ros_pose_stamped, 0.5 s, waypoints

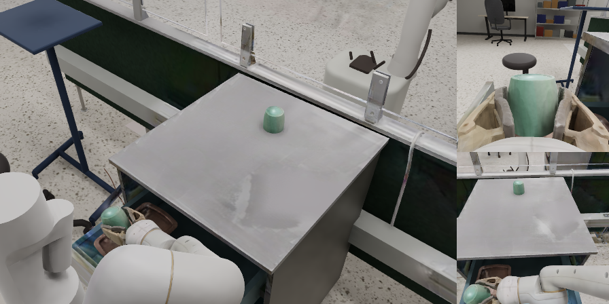R 287 189 -65, -2 99 -16, 100 3 4, 67. Camera -105 -574 914, 56 49 -67, 66 -75 0
pose: {position: {x: 0.2870, y: 0.1891, z: -0.0647}, orientation: {x: -0.523, y: -0.554, z: -0.461, w: 0.454}}
gripper: {position: 0.0665}

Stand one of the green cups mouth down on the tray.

pose: {position: {x: 0.2853, y: 0.1850, z: -0.1147}, orientation: {x: -0.532, y: -0.545, z: -0.453, w: 0.463}}
gripper: {position: 0.0635}
